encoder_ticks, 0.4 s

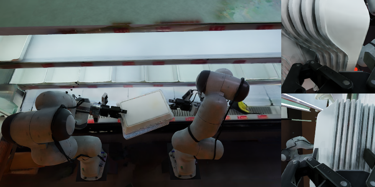R joints -15 31 -15 -145 67 70 89, 321 -208 157, 7 98 20, 4 20 -98, 88. L joints 0 -13 2 -171 -76 97 -112, 224 71 199, -13 -97 -20, -2 -20 98, 88. Camera -149 -26 1181, 47 0 -88, -2 -100 -1
1879,2395,1877,399,2812,2845,3062,88,2051,1904,2067,98,1179,3153,768,88

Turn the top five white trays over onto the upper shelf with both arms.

1872,2403,1869,419,2791,2831,3073,88,2041,1936,2058,125,1168,3155,792,88
